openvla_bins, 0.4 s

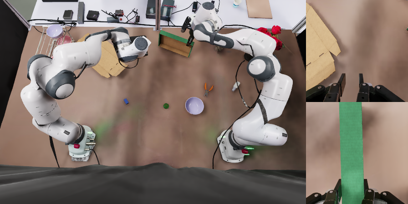R 276 -455 1273, -11 26 96, 42 -87 28, 40. L -113 -327 1194, -15 -8 99, 98 -15 13, 28. Camera 1219, -1 -32 -95

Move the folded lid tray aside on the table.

153 121 130 127 139 163 0 94 141 126 100 145 114 81
